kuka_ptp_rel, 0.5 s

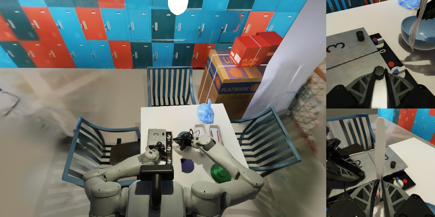R joints -53 -25 29 -97 48 9 32, 453 -120 136, 39 76 -53, 89 -45 1, 9. L joints 61 -58 -19 -107 -66 26 45, 435 -40 69, 68 -36 -64, -46 -89 1, 17. Camera -123 -10 1219, 62 -2 -78, -1 -100 2

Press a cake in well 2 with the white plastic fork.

R: GRIP(0.0)
L: PTP_REL {A1 4.31, A2 8.94, A3 -5.44, A4 -3.78, A5 -4.26, A6 -13.15, A7 -14.99}
L: GRIP(0.0)
